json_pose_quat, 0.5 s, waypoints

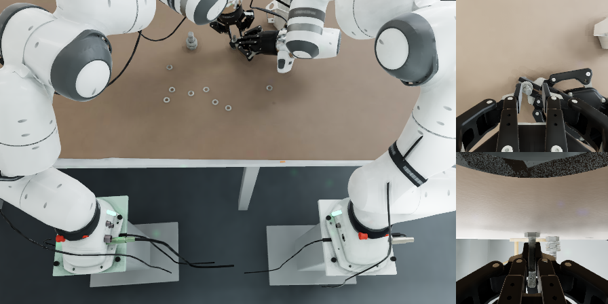R 558 -33 25, 33 85 -42, -93 36 -1, 10. L 559 -36 71, 15 -18 -97, 6 -98 19, 31. Camera -219 6 985, 37 -2 -93, 0 -100 2
{"right": {"position": [0.558, -0.033, 0.025], "rotation": [0.448, -0.477, 0.693, 0.302], "gripper": 0.010}, "left": {"position": [0.559, -0.036, 0.071], "rotation": [0.092, 0.992, 0.037, 0.073], "gripper": 0.031}}

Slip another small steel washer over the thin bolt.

{"right": {"position": [0.556, -0.034, 0.019], "rotation": [0.442, -0.479, 0.695, 0.302], "gripper": 0.000}, "left": {"position": [0.532, -0.019, 0.103], "rotation": [0.075, 0.995, 0.038, 0.060], "gripper": 0.042}}
